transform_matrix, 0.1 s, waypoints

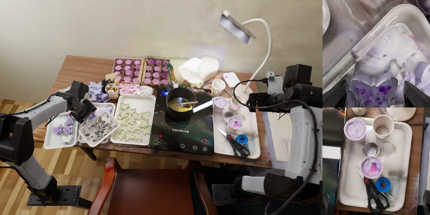R 278 -445 301, 47 -1 -88, -2 -100 0, 98. L 374 303 50, 28 -6 -96, 68 -70 24, 57. Camera -119 -38 916, 53 -3 -85, -1 -100 3
right matrix: 0.881 -0.017 0.473 0.278 -0.016 -1.000 -0.006 -0.445 0.473 -0.002 -0.881 0.301; gripper: 0.098
left matrix: 0.681 0.677 0.278 0.374 0.716 -0.695 -0.062 0.303 0.151 0.241 -0.959 0.050; gripper: 0.057

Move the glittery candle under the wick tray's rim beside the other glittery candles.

right matrix: 0.881 -0.016 0.474 0.278 -0.016 -1.000 -0.005 -0.445 0.474 -0.003 -0.881 0.301
left matrix: 0.682 0.680 0.268 0.374 0.717 -0.695 -0.061 0.302 0.145 0.234 -0.961 0.042; gripper: 0.058
